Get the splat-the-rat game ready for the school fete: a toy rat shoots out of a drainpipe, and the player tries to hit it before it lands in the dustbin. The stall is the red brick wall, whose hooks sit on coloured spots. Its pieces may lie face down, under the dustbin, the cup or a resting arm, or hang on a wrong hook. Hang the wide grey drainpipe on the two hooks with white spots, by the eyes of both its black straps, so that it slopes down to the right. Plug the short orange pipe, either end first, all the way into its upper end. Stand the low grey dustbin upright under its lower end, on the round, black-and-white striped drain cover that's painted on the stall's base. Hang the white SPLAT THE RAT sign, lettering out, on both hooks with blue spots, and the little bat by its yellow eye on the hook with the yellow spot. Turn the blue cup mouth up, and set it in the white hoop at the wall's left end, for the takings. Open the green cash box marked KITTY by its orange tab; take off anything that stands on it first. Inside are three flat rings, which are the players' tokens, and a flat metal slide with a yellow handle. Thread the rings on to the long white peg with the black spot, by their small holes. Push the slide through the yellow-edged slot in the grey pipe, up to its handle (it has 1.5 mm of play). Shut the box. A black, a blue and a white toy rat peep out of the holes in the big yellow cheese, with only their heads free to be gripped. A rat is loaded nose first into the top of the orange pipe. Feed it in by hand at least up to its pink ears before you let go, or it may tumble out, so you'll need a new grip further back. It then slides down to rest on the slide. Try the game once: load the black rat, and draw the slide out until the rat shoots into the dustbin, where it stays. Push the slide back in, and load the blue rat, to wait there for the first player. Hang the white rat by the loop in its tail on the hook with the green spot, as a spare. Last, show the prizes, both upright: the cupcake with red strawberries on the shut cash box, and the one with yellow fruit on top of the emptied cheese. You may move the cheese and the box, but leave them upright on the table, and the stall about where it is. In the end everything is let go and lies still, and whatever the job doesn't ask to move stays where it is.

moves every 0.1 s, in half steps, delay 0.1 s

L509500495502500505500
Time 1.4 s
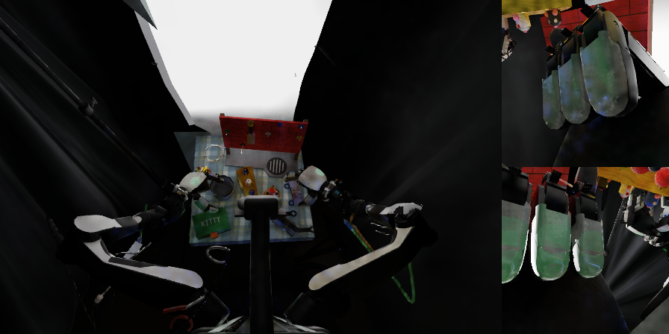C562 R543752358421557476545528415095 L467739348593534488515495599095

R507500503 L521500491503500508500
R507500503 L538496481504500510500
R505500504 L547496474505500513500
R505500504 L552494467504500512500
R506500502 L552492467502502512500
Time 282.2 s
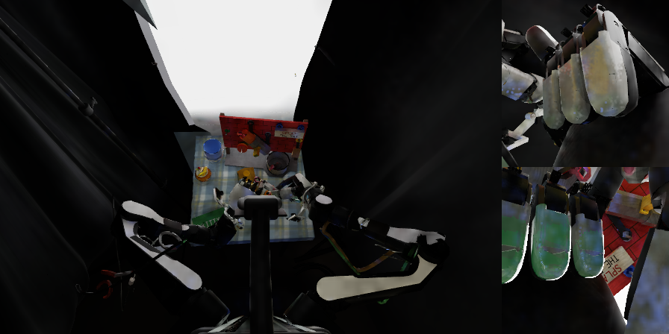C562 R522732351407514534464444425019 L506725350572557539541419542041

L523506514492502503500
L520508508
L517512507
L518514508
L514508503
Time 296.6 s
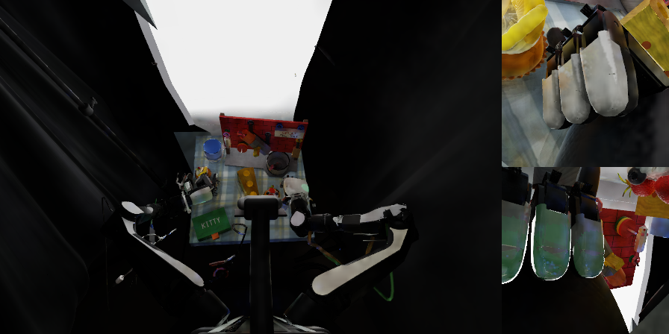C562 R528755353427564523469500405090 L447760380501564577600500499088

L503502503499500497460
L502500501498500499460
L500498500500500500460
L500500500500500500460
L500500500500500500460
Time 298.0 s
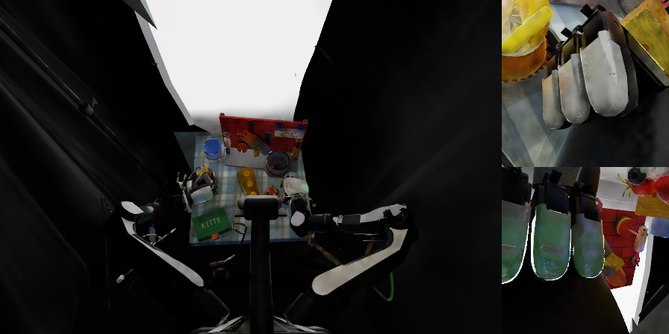C562 R528755353427564523469500405090 L448758381501565576600500498057

L521424491502510501490
L539422484502518501490
L557436478502522501490
L560452479502520501490
L557464482502516501490
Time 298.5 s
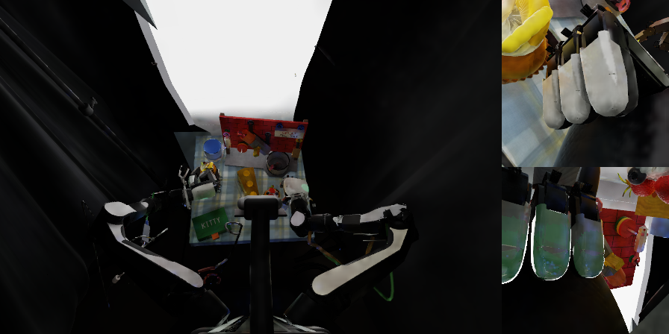C562 R528755353427564523469500405090 L458743377511565575599500485057

L563470483501516498490
L568472483501518498490
L568474483503518499490
L570476483503518499490
L572480482501518498490
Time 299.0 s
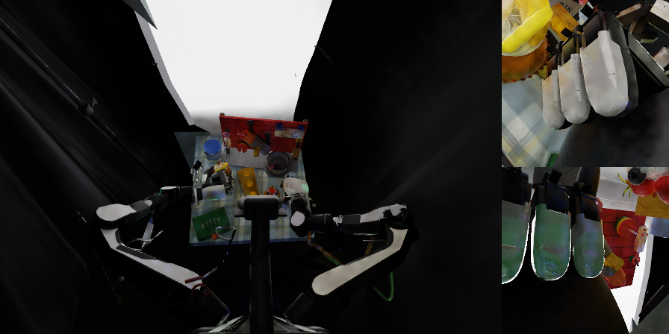C562 R528755353427564523469500405090 L472737374521565573596500473057

L571482484501518498490
L570486483501518498490
L562490487503516499490
L552494489502512501490
L543496490500510500490
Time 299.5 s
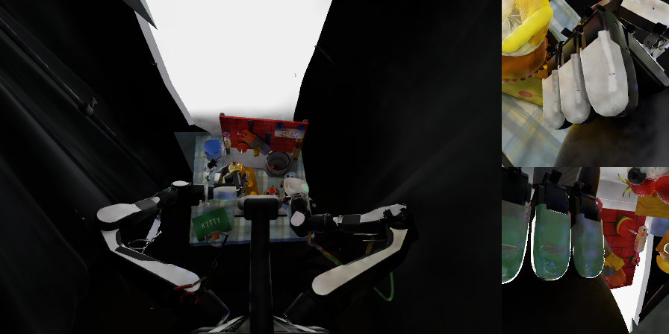C562 R528755353427564523469500405090 L486734371530564570592500460057

L536494491500510500490
L523496492501506498490
L519496495501506498490
L517500496
L519498497500506500490
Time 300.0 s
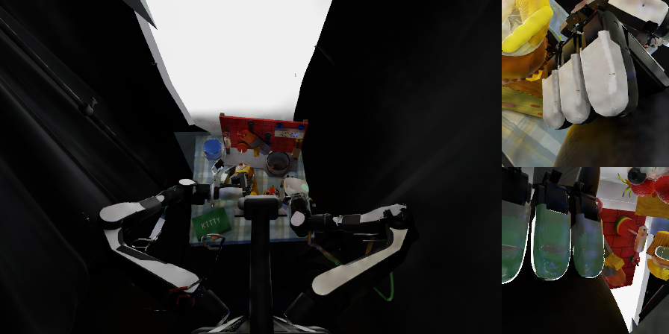C562 R528755353427564523469500405090 L493733369534565568589500455057

L519498495500506500490
L517496496500506500490
L517498496500506500490
L512498498
L504498500
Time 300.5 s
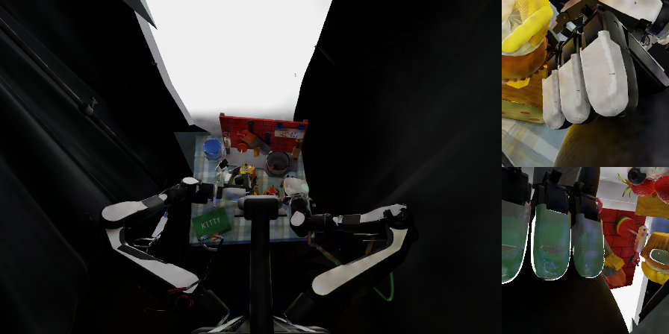C562 R528755353427564523469500405090 L497733368537565566587500451057

hold
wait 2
L499510502
L499518502503500499490
L499524502
L501520498
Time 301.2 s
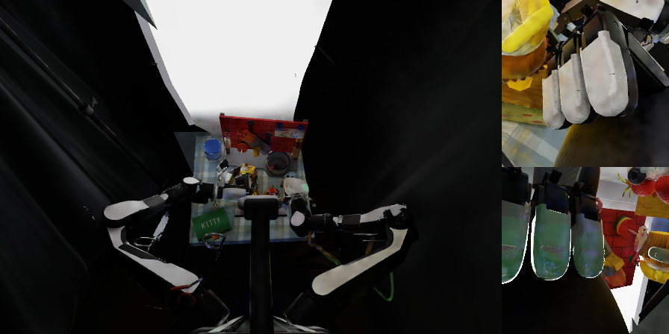C562 R528755353427564523469500405090 L497734369538563568587501451057

L503516499499498497490
L501516498
L501520498
L501520498
L500514500
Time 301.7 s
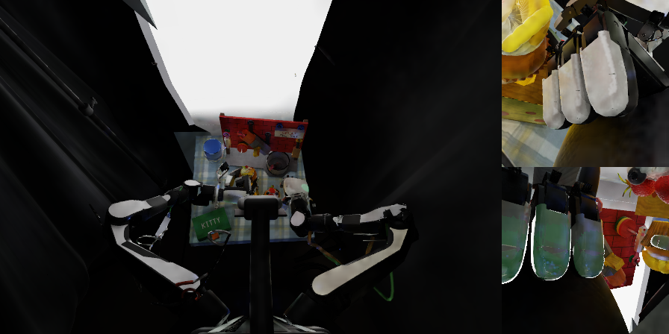C562 R528755353427564523469500405090 L497738368538563568587500451057

L500508500
L500504500
L501504498
L501504498
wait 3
L499502497502500501535
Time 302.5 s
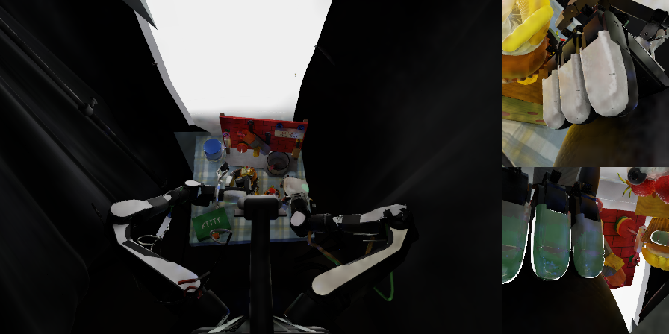C562 R528755353427564523469500405090 L497739369538563568587499451057

L498502499502500501535
L498502499500500500529
L499498502500500500517
L500498500500500500510
L500498500500500500507
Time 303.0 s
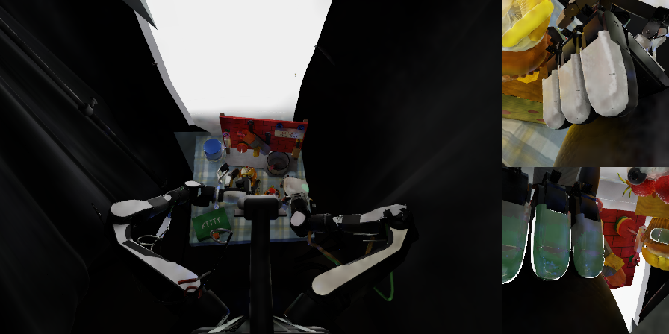C562 R528755353427564523469500405090 L497739368538563568587500452079

L500500500500500500506
L499498502500500500505
L500498500500500500505
L500500500
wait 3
R490512504
R482520508
R475524507
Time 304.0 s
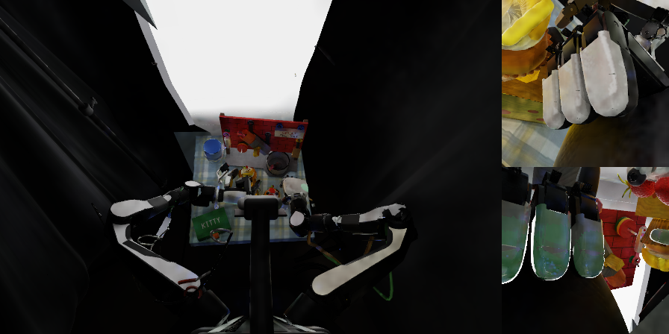C562 R527756354427564524469500405090 L497740368538563568587500452082

R481516503
R484512502
R487512505
R487514505
R486514503
